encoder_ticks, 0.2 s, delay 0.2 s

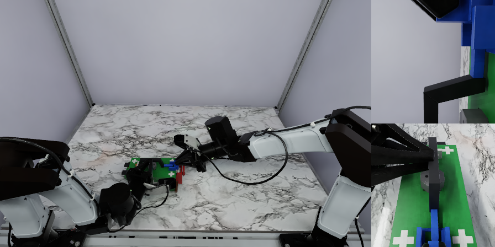R joints 51 102 57 10 -35 -20, 221 21 134, -1 89 -46, 100 1 0, 7. L joints -79 104 21 81 -66 88, 210 119 139, 97 -23 0, 0 1 -100, 9. Camera -175 -1 643, 76 0 -65, 1 -100 1
2631,3204,2695,2163,1653,1818,7,1148,3230,2283,2969,1302,3054,9

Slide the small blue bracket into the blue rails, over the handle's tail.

2637,3214,2718,2137,1659,1815,0,1148,3230,2283,2969,1304,3055,0
